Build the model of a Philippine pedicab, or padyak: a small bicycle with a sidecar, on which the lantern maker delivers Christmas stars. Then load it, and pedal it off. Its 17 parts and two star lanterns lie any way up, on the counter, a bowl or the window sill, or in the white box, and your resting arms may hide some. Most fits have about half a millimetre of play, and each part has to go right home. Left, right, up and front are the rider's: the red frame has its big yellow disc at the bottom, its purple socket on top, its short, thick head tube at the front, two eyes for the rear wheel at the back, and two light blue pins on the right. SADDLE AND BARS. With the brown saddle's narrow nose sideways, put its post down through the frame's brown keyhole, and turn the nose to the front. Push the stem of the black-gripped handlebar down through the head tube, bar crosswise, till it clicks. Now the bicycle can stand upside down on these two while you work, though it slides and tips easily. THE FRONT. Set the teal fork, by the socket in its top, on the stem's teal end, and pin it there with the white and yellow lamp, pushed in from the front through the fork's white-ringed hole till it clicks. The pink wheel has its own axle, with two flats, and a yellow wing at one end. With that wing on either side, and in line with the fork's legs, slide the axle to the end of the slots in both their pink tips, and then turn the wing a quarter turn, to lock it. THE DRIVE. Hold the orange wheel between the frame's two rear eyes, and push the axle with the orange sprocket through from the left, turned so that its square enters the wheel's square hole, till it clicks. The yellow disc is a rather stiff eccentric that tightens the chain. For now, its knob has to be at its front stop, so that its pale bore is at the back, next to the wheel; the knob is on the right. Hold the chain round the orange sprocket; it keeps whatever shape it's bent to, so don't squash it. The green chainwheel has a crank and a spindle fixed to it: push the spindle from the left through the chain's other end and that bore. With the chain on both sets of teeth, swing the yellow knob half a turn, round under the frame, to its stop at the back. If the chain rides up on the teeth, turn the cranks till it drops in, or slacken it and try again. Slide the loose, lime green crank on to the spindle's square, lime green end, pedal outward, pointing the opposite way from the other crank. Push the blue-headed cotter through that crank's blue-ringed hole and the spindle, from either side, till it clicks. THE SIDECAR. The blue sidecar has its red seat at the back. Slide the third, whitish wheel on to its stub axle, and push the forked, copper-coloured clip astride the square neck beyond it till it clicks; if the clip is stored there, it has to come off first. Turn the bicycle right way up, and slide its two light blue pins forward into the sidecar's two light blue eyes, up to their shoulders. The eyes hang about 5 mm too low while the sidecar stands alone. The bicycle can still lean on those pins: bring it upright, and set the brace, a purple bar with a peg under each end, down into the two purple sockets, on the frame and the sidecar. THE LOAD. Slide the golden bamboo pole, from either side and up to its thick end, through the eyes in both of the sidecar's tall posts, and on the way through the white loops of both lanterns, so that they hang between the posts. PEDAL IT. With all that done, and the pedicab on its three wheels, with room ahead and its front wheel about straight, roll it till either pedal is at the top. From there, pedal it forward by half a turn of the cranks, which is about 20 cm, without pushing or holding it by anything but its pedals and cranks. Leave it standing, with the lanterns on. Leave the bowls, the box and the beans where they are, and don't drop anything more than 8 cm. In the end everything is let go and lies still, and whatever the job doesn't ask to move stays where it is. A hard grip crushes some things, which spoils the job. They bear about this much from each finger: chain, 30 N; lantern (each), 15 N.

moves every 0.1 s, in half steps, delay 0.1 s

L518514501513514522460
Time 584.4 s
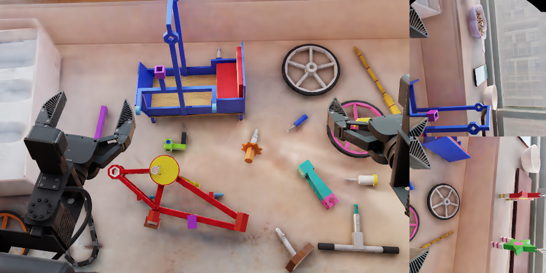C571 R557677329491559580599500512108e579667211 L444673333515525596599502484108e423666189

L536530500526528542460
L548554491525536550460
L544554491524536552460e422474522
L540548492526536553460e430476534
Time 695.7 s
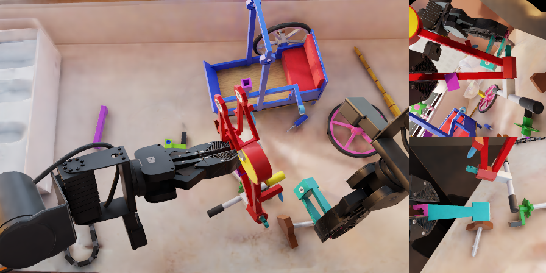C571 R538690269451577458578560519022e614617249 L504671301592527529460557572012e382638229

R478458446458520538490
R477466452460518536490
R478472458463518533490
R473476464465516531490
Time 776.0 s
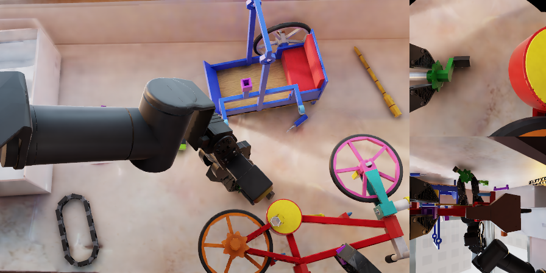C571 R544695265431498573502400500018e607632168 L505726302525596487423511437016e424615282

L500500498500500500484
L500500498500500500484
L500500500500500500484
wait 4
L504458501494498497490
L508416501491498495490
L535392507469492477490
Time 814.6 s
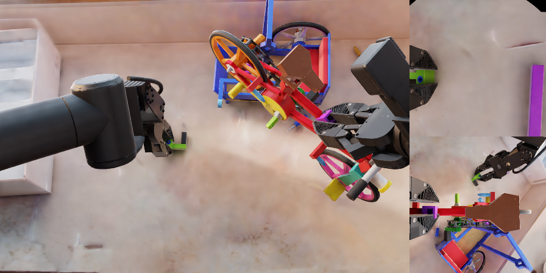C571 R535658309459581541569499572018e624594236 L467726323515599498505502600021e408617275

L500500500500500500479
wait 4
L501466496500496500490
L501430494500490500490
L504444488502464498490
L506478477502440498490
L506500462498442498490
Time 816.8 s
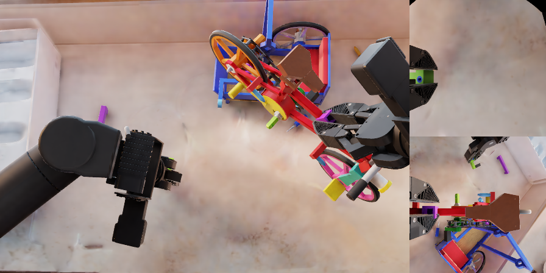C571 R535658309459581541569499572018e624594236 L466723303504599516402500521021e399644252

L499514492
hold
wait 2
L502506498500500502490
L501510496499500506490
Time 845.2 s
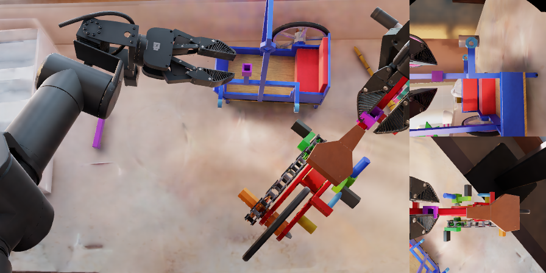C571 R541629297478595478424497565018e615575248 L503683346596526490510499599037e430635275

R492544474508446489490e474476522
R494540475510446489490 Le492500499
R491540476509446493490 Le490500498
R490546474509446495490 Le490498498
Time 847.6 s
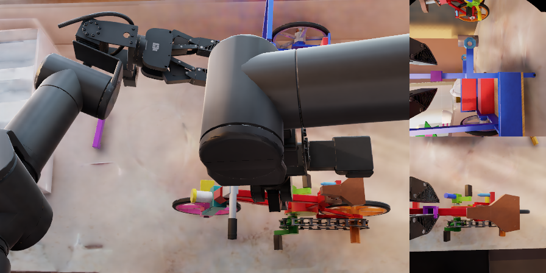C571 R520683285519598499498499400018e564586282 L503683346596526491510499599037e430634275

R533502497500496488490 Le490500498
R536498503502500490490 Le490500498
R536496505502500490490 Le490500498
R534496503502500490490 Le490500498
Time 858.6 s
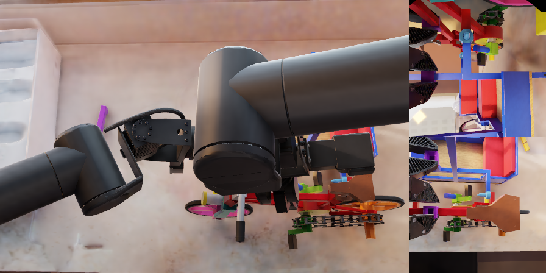C571 R524684285525597500501500400018e562585282 L527680306597525500500501600018e398634260

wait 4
R500506498 L500506498
R500510498 L500510500
R498514498e490476497 L500514500
R498514498e486466496 L498514498
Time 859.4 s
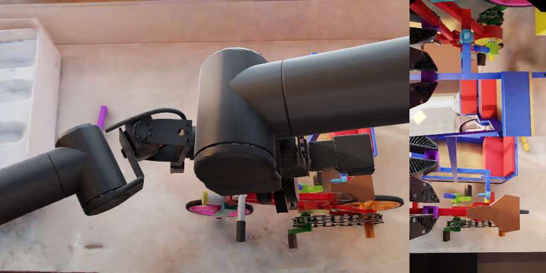C571 R524685285525597500501500400018e562585282 L527682306597525500500500600018e399635260

R502510500 L500510500
R502510500502498498490 L500510500
R500508498e490482497 L500506498
R500504498e492482497 L500504498
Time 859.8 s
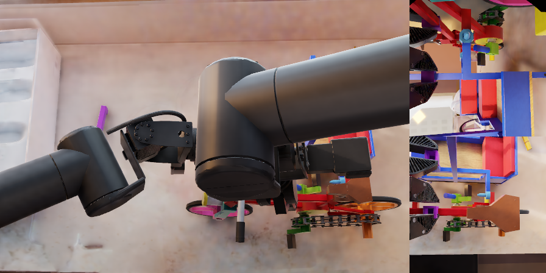C571 R524687285526597501501501400018e560581282 L527684306597525501499500600018e400636260

hold
hold
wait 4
R500500498500500502514 L498500498500502500514
R500500498500500502512 L498500498500500500512
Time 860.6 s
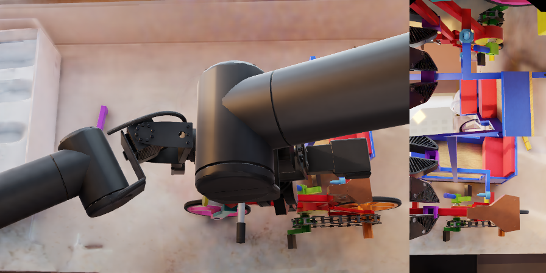C571 R524688285526597501502501400018e559579282 L527684306597525500500500600018e400636260

R500500500500502500510 L500500500500500500510
L498504502
L498504502
R504500501 L498502502
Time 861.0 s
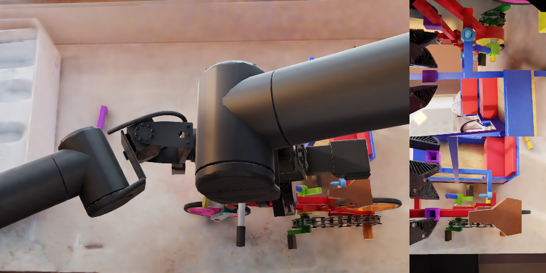C571 R523688285525597501501500400029e559579282 L527684306597524500500500600029e400636260

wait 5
L492506501
L484508500
L449498500
L417488499
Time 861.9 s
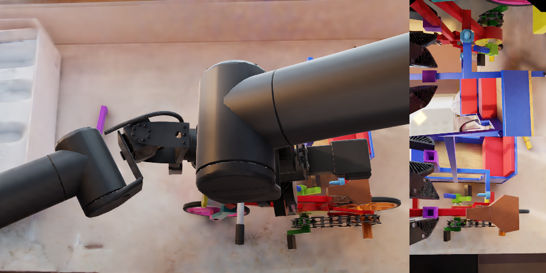C571 R524688285525597501501501400029e559579282 L524684306597524499501500600029e398635258

L405482502
L409478502
L407480502500498502500
L404482506497494504500
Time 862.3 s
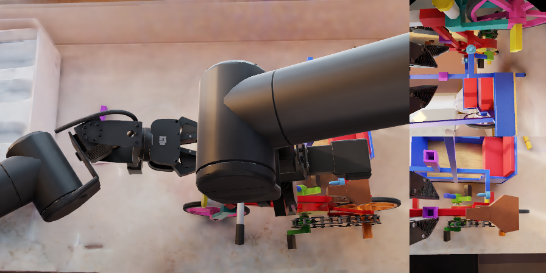C571 R524688285525597501501501400029e559579282 L505681306597525500500501600029e387629252

L401510523481474521500
L399536539466456539500
L401540537463452545500
L405540538463452545500
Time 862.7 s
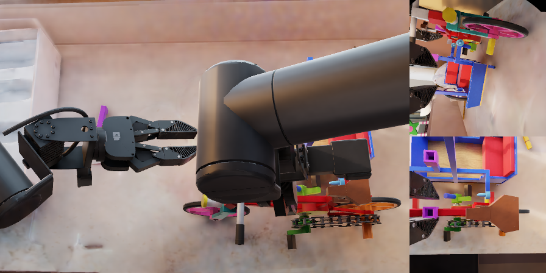C571 R524688285525597501501501400029e559579282 L483686312588545515475517595029e378619244

L405538540463452545500
L406536544463452545500
L408536547463452545500e525500546
L406538548463452545500e541510561
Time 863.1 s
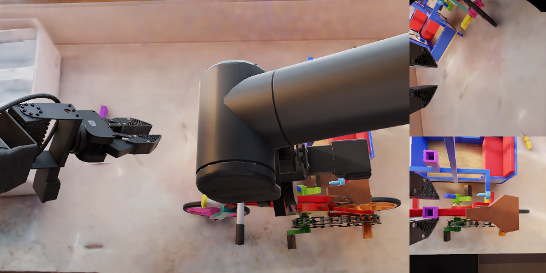C571 R524688285525597501501501400029e559579282 L459698321553581524430526567029e379613249

L406540548463450543500
L404542548463450543500
L408540547463452541500
L412540543465454541500
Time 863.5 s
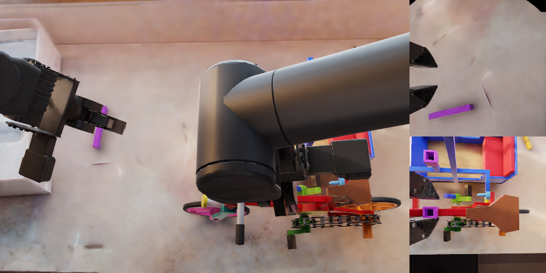C571 R524688285525597501501501400029e559579282 L441706328521597513408516535029e390615262

L437548531475468529500
L461558518485480518500
L477538505492490511500
L496512497
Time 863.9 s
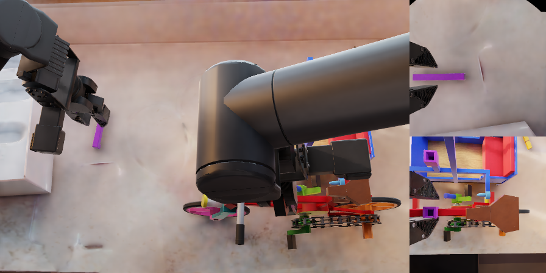C571 R524688285525597501501501400029e559579282 L429716334502600500401502513029e406617274

L498502498
hold
hold
R494478499 L500518502
R488456500 L501532506
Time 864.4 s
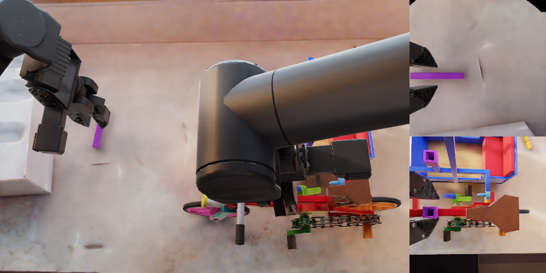C571 R524686284526597500500500400029e559576281 L429718334501600500401501513029e408618275

R486440502e489430478 L502538502
R490434500501502504500e496418473 L500538500
R537414508502516512500 L498524498500502502471
R574398507499530522500 L500508498500502502471
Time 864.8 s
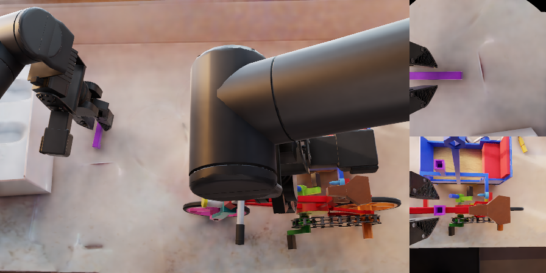C571 R525673284522598498496499400029e566565274 L429724334500600500401500513020e411619276

R596402521504540529500e674438407 L502500500500500500480
R600414532509544534500e672454383 L502500500500500500489
R613448554517550537500 L502500500500500500489
R610478572522554542500 L502500500500500500489
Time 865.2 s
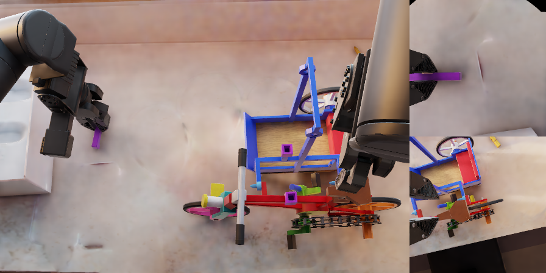C571 R543657289501600499470500405029e594559259 L429724334500600500401500513012e412620276

R597520578520550540500
R584546588523544538500e588584414
R572570588521540534500e560578436
R566582587520538529500
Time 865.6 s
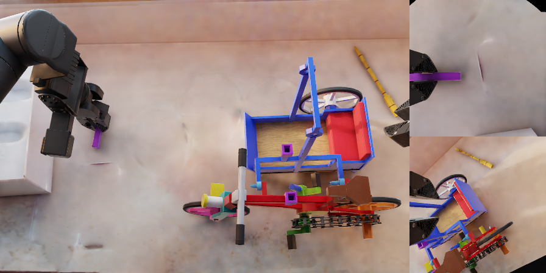C571 R562661308477595521439503421029e619574240 L429724334500600500401500513012e412620276

R556594585516532525500
R552602581515530521500
R544608580515528519500
R541614577514526516500
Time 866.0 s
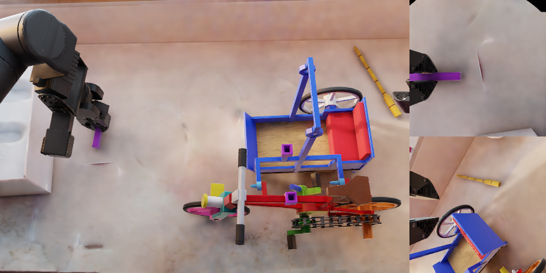C571 R573678329467585542422501437029e623587236 L429724334500600500401500513012e412620276

R535620574512524512500
R529624573513524510500
R524628570511522508500
R518628569509520507500e439574582
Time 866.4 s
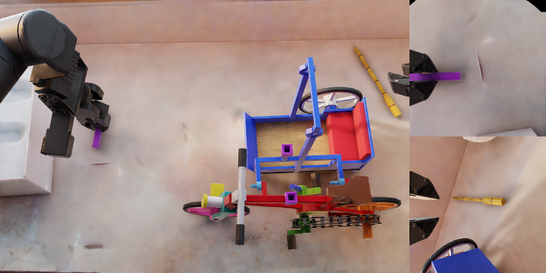C571 R580703349469574560411499454029e617598249 L429724334500600500401500513012e412620276

R501608561507512505500e436572575
R491594545502506498500
R492554523
R491518507
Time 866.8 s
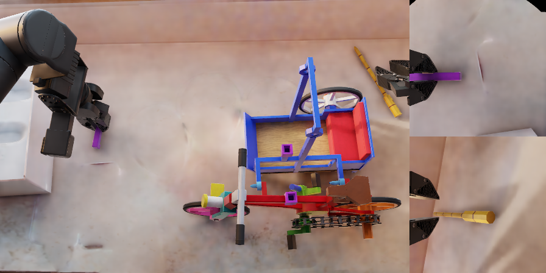C571 R580719359472571564408499461029e607608260 L429724334500600500401500513012e412620276

hold
R494498501
R494498501
R494498501
R496500501
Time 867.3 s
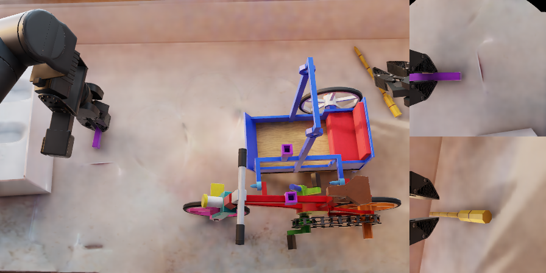C571 R580720360472571565408500461029e606610261 L429724334500600500401500513012e412620276

hold
hold
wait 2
R495510509 L502462500
R489520521 L504422499
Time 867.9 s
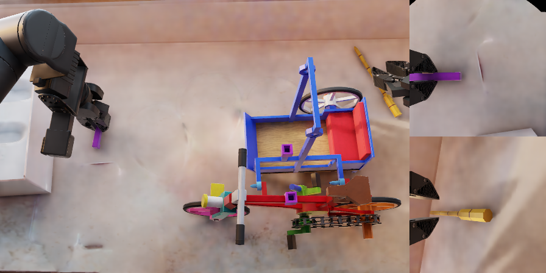C571 R580720360472571565408499461029e605611261 L429723334500600499401500513012e411619276

R486528522 L527390496
R488530523 L549382485504498499490
R494520511500498500471 L562382479
R498506502500498500471 L560384475502500498490
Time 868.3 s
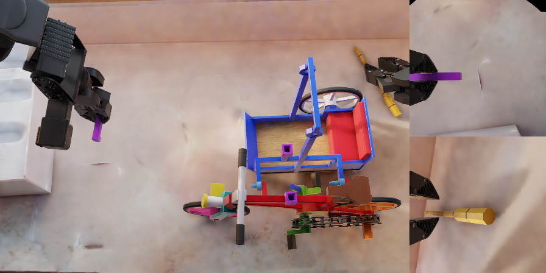C571 R577725365471571564408499460020e600616265 L438699330500600500401500511012e402613273

R504502501500500500480 L567386474502500498490
R502500500500502500493 L567388472502498500490
R502500500500502500493 L572392466
R500500498500500500493 L578396465502500500490
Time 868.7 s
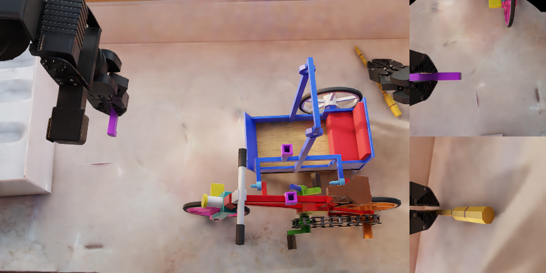C571 R577725365471571565408499460007e599616265 L451678325501600500400501509012e398606272

L587406461502498498490
L595414458502498498490
L606432454502498500490
L614446453504498501490e544454527
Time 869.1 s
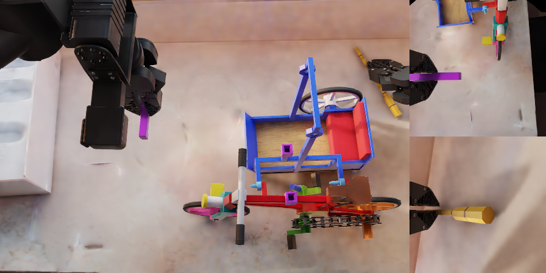C571 R577725365471571565408499460007e599616265 L472659315501600500400501505012e402598275

L621476448502498498490e556460531
L621500450504498501490
L617530447
L617546449500500500490
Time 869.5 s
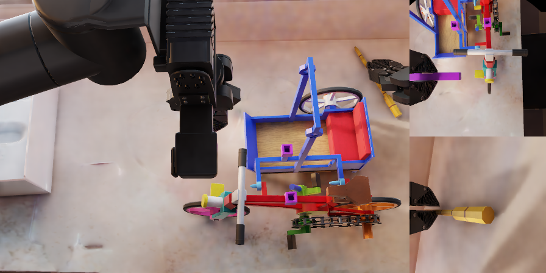C571 R577725365471571565408499460007e599616265 L498657305502600502400502502012e416595281

L610566454500498500490
L608576458500498500490e592522520
L578568467e573520511
L551554482
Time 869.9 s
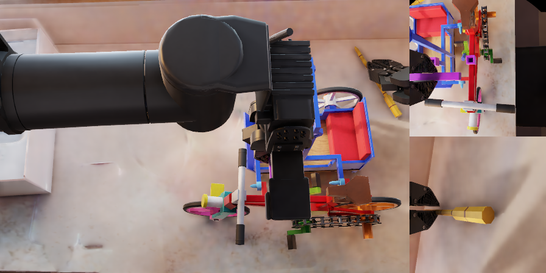C571 R577725365471571565408499460007e599616265 L517669298502600502400502500012e431598285

L531542495
L521534497
L508518501
L502506500
